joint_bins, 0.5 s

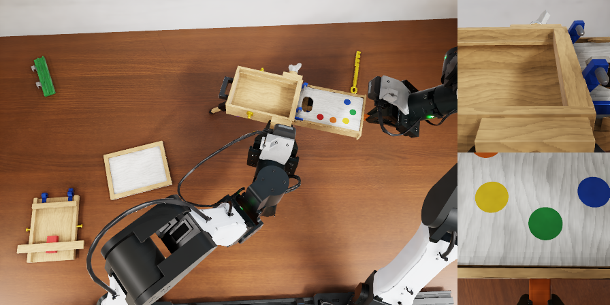R joints -22 116 101 -78 -38 -98, 385 -297 157, 19 59 -79, 96 -28 2, 9. L joints -54 115 50 57 -37 -5, 372 -95 149, 95 -29 -12, -29 -96 2, 44. Camera 27 32 896, 37 -2 -93, -5 -100 0

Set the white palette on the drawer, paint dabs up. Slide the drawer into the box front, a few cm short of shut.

128 129 129 127 128 128 0 128 128 128 128 128 128 0
